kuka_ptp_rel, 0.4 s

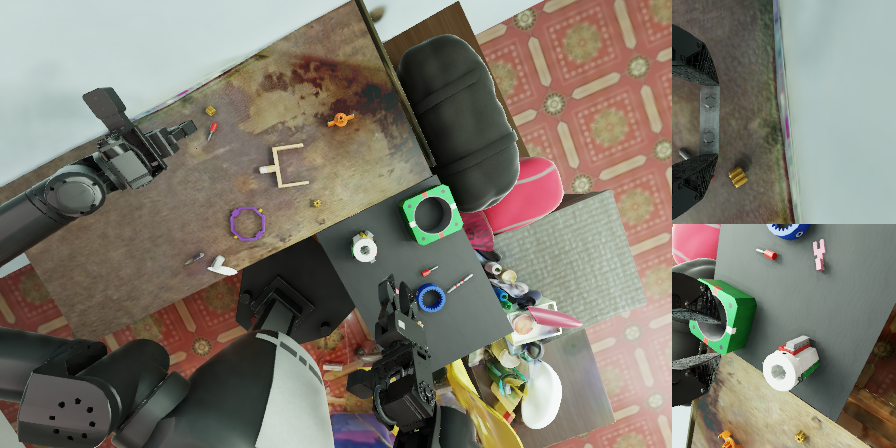R joints 63 -127 -67 -146 21 6 66, 360 -62 204, 43 20 -88, -8 98 18, 30. L joints -89 120 -113 -123 133 5 53, 268 600 56, 31 37 -88, 86 -50 9, 67. Camera 416 173 819, -8 -7 -99, 66 -75 0

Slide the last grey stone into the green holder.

R: PTP_REL {A1 0.40, A2 2.31, A3 -0.55, A4 0.62, A5 -2.02, A6 -1.12, A7 -2.50}
R: GRIP(29.3)
L: PTP_REL {A1 0.10, A2 1.65, A3 1.04, A4 -2.55, A5 -0.20, A6 2.32, A7 -1.83}
L: GRIP(25.5)
